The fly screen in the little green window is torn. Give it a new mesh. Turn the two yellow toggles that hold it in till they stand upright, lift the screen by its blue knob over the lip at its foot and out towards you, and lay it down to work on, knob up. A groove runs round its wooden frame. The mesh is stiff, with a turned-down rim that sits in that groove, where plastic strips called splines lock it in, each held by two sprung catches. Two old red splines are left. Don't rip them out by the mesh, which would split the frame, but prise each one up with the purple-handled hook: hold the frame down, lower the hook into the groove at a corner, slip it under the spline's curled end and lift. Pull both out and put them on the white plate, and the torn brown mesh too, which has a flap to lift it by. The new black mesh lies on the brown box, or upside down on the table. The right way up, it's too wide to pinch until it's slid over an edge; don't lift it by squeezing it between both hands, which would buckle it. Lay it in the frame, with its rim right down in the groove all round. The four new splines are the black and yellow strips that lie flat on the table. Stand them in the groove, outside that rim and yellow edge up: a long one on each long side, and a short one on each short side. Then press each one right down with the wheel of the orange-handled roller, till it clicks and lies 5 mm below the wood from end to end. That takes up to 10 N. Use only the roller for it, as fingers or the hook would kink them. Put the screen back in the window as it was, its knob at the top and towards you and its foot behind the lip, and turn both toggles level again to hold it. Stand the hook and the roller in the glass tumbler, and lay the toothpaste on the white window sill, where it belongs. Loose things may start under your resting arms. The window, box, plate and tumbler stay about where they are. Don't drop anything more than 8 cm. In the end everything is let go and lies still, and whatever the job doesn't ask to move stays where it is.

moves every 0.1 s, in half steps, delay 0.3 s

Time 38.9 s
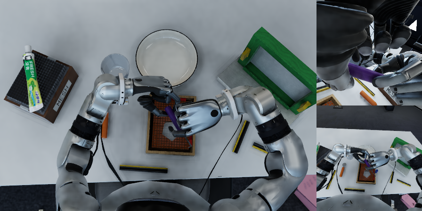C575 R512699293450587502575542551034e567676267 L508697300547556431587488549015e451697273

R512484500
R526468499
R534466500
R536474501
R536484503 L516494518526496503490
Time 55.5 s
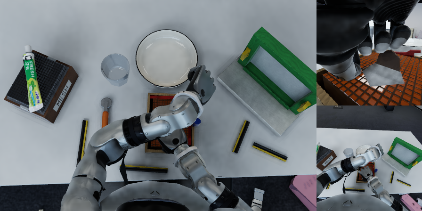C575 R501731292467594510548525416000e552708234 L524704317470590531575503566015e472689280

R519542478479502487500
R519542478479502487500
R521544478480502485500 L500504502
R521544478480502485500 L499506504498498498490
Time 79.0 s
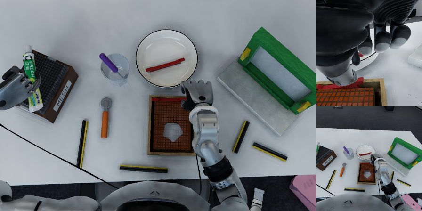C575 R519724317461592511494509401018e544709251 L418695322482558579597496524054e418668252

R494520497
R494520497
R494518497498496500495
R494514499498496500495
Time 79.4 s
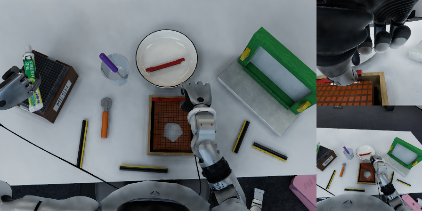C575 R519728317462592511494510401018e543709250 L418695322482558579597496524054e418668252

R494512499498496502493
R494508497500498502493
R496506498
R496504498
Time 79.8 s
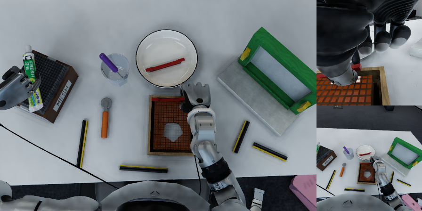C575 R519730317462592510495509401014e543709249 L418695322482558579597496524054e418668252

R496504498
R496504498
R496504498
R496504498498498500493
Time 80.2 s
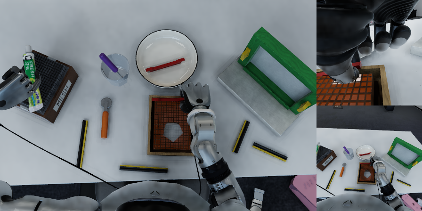C575 R518730317462592511495510401009e543709249 L418695322482558579597496524054e418668252

R496502498498498500493
hold
hold
hold
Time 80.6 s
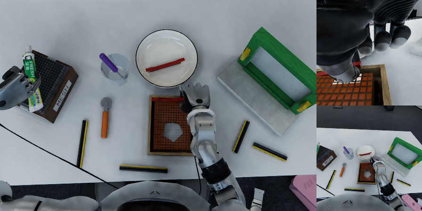C575 R518730317462592511495510401007e543709249 L418695322482558579597496524054e418668252

hold
hold
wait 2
R498492500500500488496
R494484501499500474496
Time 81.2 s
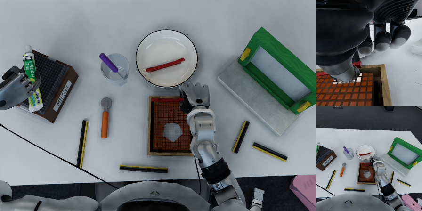C575 R518730317462592510496509401007e543709250 L418695322482558579597496524054e418668252

R494476503501502464496
R494474503501502460496
R496468503502504472496
R498462504504504482496
R501450504505504511496
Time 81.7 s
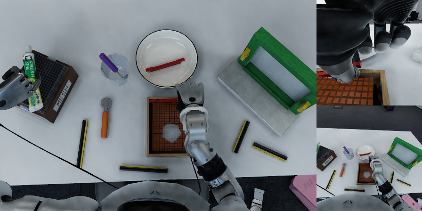C575 R516727316478597507499507400007e542708253 L418695322482558579597496524054e418668252

R501438504508502531496
R501452506506502529496
R503472506506502515496
R505490505503504504496
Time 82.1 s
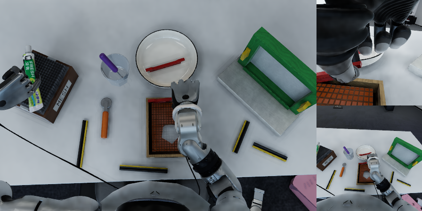C575 R515721316477597507499507400007e541707256 L418695322482558579597496524054e418668252

R505490507
R505492507
R505492507
R503492504
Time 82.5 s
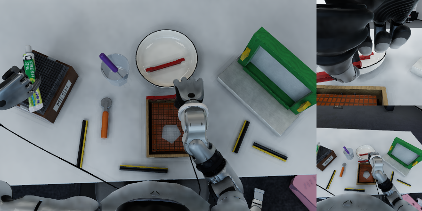C575 R515718316471596507498507400007e542707256 L418695322482558579597496524055e418668252

R503494504
R501496504
hold
hold
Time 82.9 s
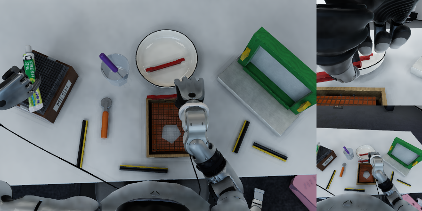C575 R515718317471595508497508400007e542707256 L418695322482558579597496524055e418668252

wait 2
R506500529499492510496
R509498560500484518496
R504502551495482520496
R504506551495482524496
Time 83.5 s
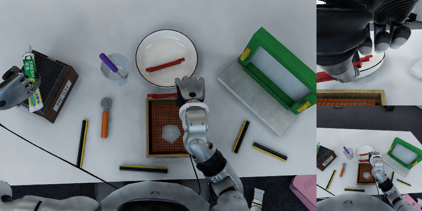C575 R516717319470595511497510401007e542706258 L418695322482558579597496524055e418668252

R506504561497478526496
R504504549495482522496
R502516534496486518496
R500526530498490516496
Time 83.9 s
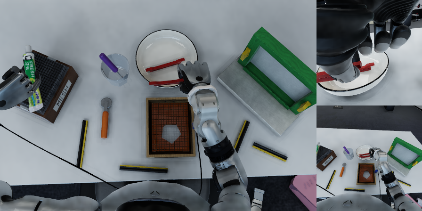C575 R517717330459591506507510401007e544702263 L418695322482558579597496524055e418668252

R501532526499492510496
R500534516497496506496
R499528510
R495522507
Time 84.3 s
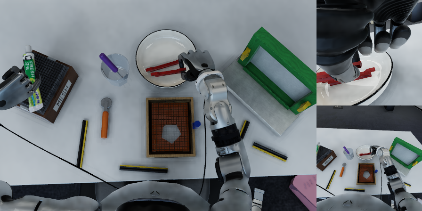C575 R518721336452588502512509401007e545699267 L418695322482558579597496524055e418668252

R495516505
R494512503
R494510503
R494510503
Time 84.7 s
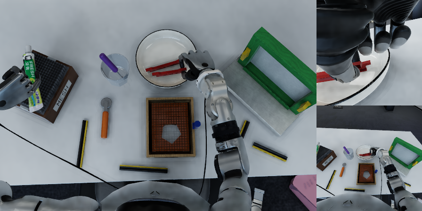C575 R519727338452588501512508401007e544698269 L418695322482558579597496524055e418668252

R494510503
R494504503
R494498503
R494498501
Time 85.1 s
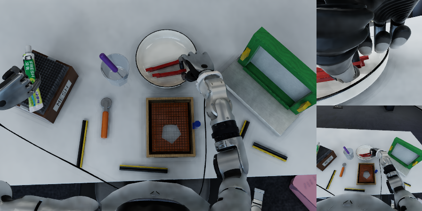C575 R519730338452588501512508401007e544698269 L418695322482558579597496524055e418668252

R496496499
R496496499
R496496499
R496496499
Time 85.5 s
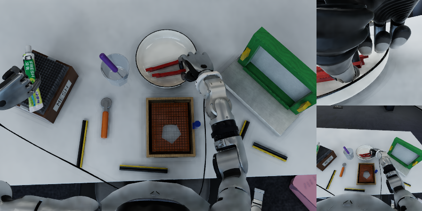C575 R519730338452588501512508401007e544698269 L418695322482558579597496524055e418668252

R498496502
R498496502
hold
hold
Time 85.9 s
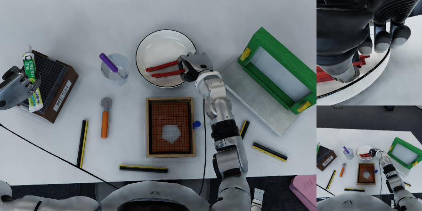C575 R518730338451587501513508401007e544698269 L418695322482558579597496524055e418668252

hold
R502498500500500500514
R502498500500500500506
R502496500502500500510
R502494500502500500510
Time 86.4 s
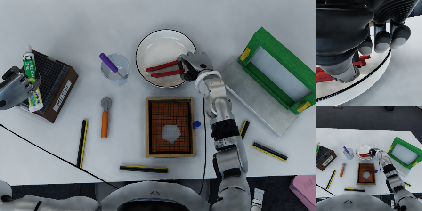C575 R518730338451587501513508401008e544698269 L418695322482558579597496524055e418668252

R499468496500500500505
R495444491
R490436470497498494500
R488444448494496487500
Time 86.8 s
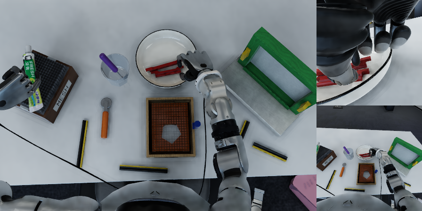C575 R518728338451587501514509401016e544698269 L418695322482558579597496524055e418668252

R487466430492494481505
R488480422495494479505
R488488420495494479500
R490490420498500486500
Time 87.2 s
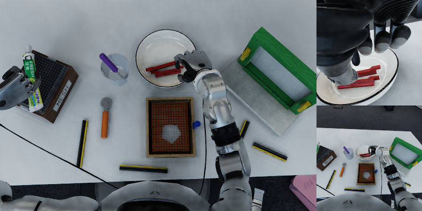C575 R515717330455589496518504402018e546700266 L418695322482558579597496524055e418668252

R490494420497504490500
R493496427499506494500
R496496451
R497500459500506500505
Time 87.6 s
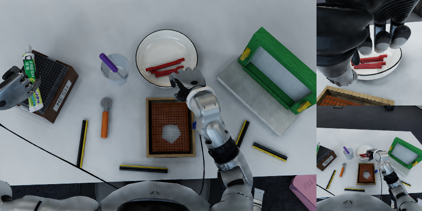C575 R512716316464593491521499402019e547703260 L418695322482558579597496524055e418668252

R499504462500506502505
R499504462499508504500
R498502467500506502500
R501504474500506502500
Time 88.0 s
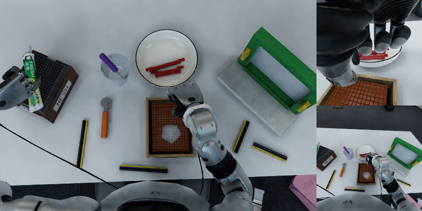C575 R511716307464593491519498402022e547706255 L418695322482558579597496524055e418668252

R501504478
R501506480498506502500
R500506482498506500500
R500506482498506502500
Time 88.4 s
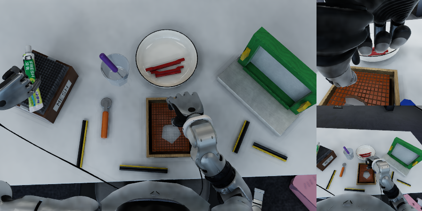C575 R511715302463592492518499402022e547708251 L418695322482558579597496524055e418668252

R502506482
R504506486
R503506492
R502506496
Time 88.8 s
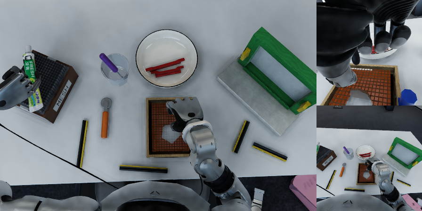C575 R510715299461592493516499401022e546709249 L418695322482558579597496524055e418668252

R502508496
R504508497
R504508497
R502504498
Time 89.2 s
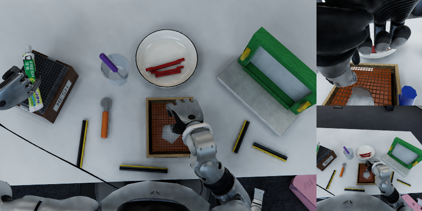C575 R510715299461592493516499401022e546709248 L418695322482558579597496524055e418668252

hold
hold
hold
R496524499
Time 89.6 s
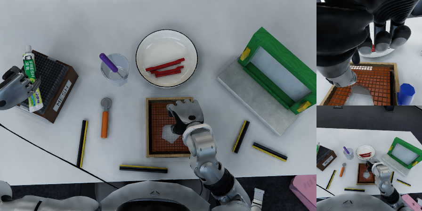C575 R510716299461592493515499401022e546709247 L418695322482558579597496524055e418668252

R494540499
R494536499
R492530499
R492528499
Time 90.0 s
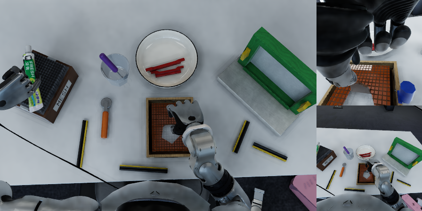C575 R511719298461592493513498401022e546709246 L418695322482558579597496524055e418668252

R492528499
R494520499
R494518499
R496516498
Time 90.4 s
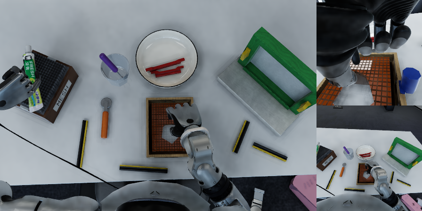C575 R510724298462592494513499401022e546710243 L418695322482558579597496524055e418668252

R496514498
R496514499500498500490
R496514499500500500490
R496512498498500500489
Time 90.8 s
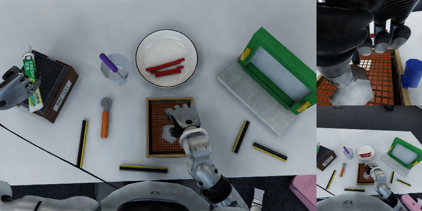C575 R510727298462592494513499401022e546710241 L418695322482558579597496524055e418668252

R496508498500498502493
R498504500
hold
hold
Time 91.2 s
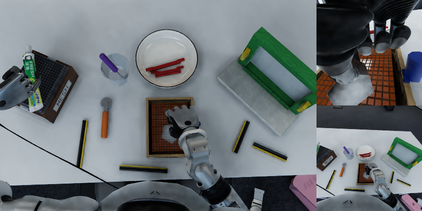C575 R510729298462592494513498401006e545710241 L418695322482558579597496524055e418668252

hold
hold
R498500500498500500496
hold
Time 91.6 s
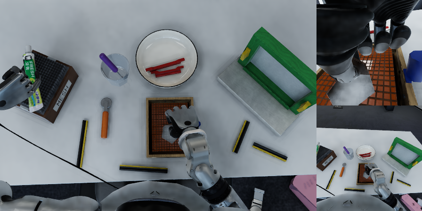C575 R509729298461592494513499401006e545710240 L418695322482558579597496524055e418668252

hold
hold
hold
hold
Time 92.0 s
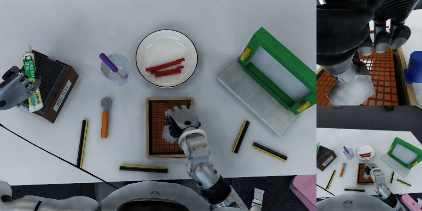C575 R509729298461592493514498401003e545710240 L418695322482558579597496524055e418668252

hold
hold
hold
R500484498
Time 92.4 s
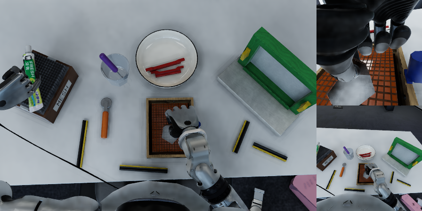C575 R509729298461592493513498401003e545710241 L418695322482558579597496524055e418668252

R500466498
R500444500
R501428506506500501500
R503448506506502503500
R503472504
R504490502
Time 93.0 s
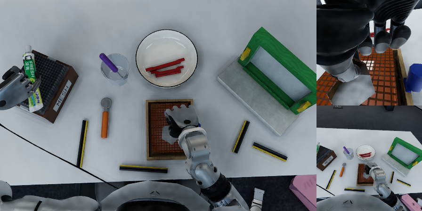C575 R509722298462592490515496401003e545710243 L418695322482558579597496524055e418668252

R503492504
R503492504
R503494504
R501494504
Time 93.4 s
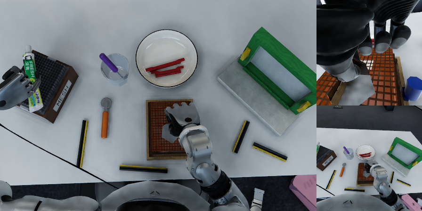C575 R509720297462592491515496401003e545710246 L418695322482558579597496524055e418668252

R502498502
hold
hold
hold
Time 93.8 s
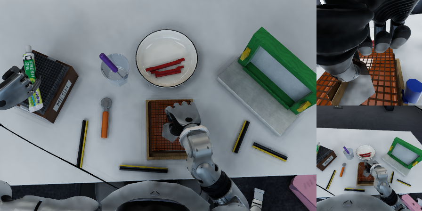C575 R509719298461592492514498401003e545710246 L418695322482558579597496524055e418668252

hold
R498478532
R498456566
R496466582498504500500
R498490578494510501500
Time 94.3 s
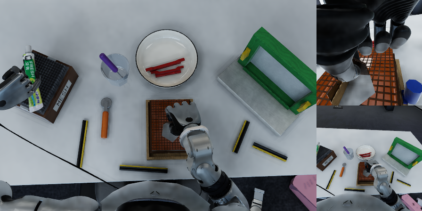C575 R509718300462592494514499401003e544709249 L418695322482558579597496524055e418668252

R499502572494514501500
R498502576496514499500
R498504578496514499500
R498506582496514499500
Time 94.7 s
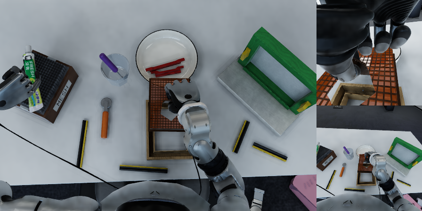C575 R509712314461592497509500400003e541705260 L418695322482558579597496524055e418668252

R499506554496510501500
R499506554496510501500
R496500566500510502500
R494498576500512500500
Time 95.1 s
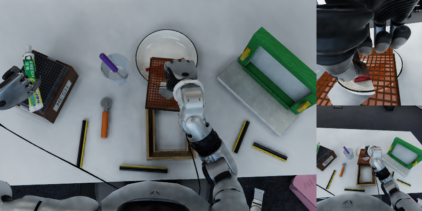C575 R508713327462592499501499400003e537700269 L418695322482558579597496524055e418668252

R497502554498508500500
R499510542498506500500
R497512538500504502500
R497512538
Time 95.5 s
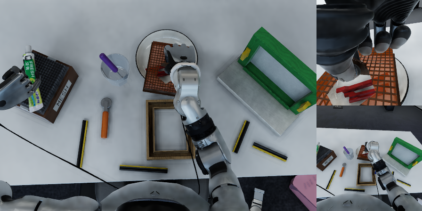C575 R508713338462592501494499400003e533694274 L418695322482558579597496524055e418668252

R494508530500502502500
R497508520
R496508514
R495506511
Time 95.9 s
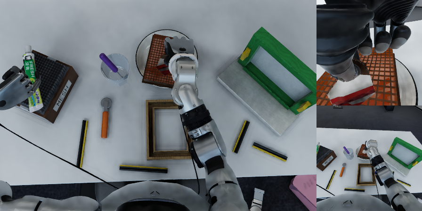C575 R508716344461592502491498400003e530690277 L418695322482558579597496524055e418668252

R493502511
R493502511
R493502511
R493498509
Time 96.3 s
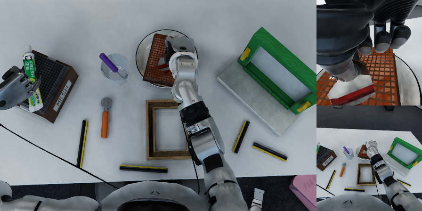C575 R508720345461592501490497401003e529688278 L418695322482558579597496524055e418668252

R493496505
R496496503
R496496503
R496496501
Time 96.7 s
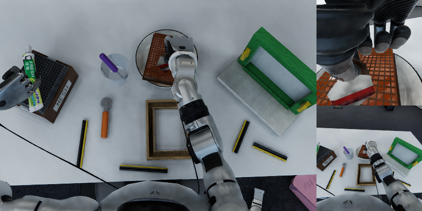C575 R508721347461592502490498400003e528687279 L418695322482558579597496524055e418668252

R496494501
R496496501
R496496501
R498496502
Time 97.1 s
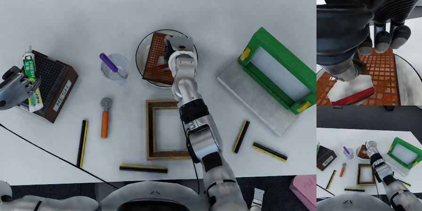C575 R508721347461592502490498400003e528686279 L418695322482558579597496524055e418668252

R498496500
R498496500
R498496502
hold
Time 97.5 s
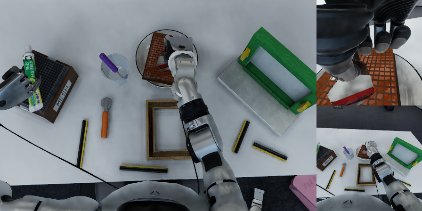C575 R508721347461592502491498400003e528686279 L418695322482558579597496524055e418668252

hold
hold
hold
R502494500500500500514 L497520508
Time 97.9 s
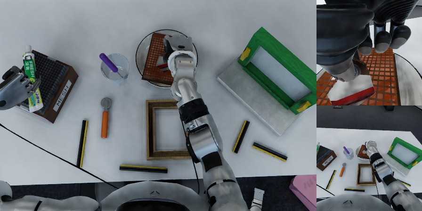C575 R507721347461592502491498400003e528686279 L418695322482558579597496524055e419669253

R502494500500500498512 L496542514
R502492500500500500518 L494556517
R504496499500500500514 L492560517
R503468494500500500507 L493550511
R501444490 L494542503
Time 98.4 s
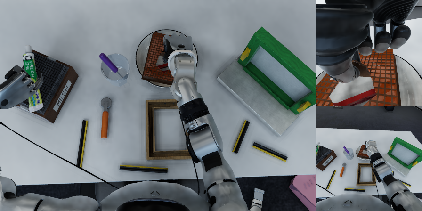C575 R507720347460592502492498400015e528686279 L418701324483558580597494524055e420672255

R497438479494488497505 L496524498e503496510
R492444471488474498505 L500512500e501488508
R485454460484454498509 L500504498498500500478
R476464449478440499507 L499506496498500500478
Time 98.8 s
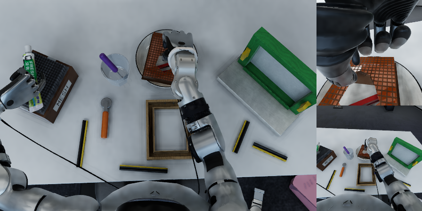C575 R507712345460591500494497400022e530685280 L417708326482558579597496525055e422676259

R479472441478432501509 L498502498500500500468
R482474437478430501508 L498500500500500500477
R490480434480430501510 L500500500500500500488
R495482431482430502508 L500500500500500500488
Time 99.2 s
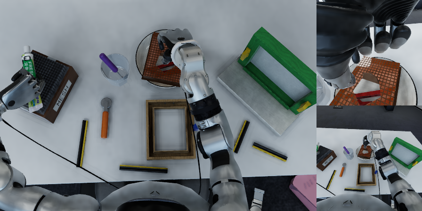C575 R504704338465591479524487404031e534683281 L417708326483558579597496524027e422674260

R505486430486430502511 L502500500500500500488
R509486431490428503508
R515488433496428503510
R519492434502428502508
